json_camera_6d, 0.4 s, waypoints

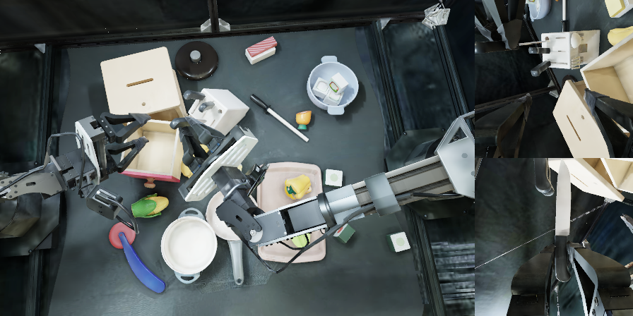R -84 -56 522, -54 -73 43, -65 68 34, 11. L -174 -50 561, 73 -40 55, -31 52 79, 60. Camera 714, 1 -24 -97
{"right": {"position": [-0.084, -0.056, 0.522], "rotation": [0.540, 0.094, 0.836, -0.649, 0.679, 0.343], "gripper": 0.011}, "left": {"position": [-0.174, -0.050, 0.561], "rotation": [0.607, 0.750, -0.261, -0.306, 0.524, 0.795], "gripper": 0.060}}

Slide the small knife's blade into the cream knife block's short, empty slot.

{"right": {"position": [-0.083, -0.052, 0.538], "rotation": [0.561, 0.059, 0.826, -0.623, 0.687, 0.374], "gripper": 0.000}, "left": {"position": [-0.174, -0.050, 0.561], "rotation": [0.607, 0.751, -0.260, -0.306, 0.523, 0.795], "gripper": 0.060}}
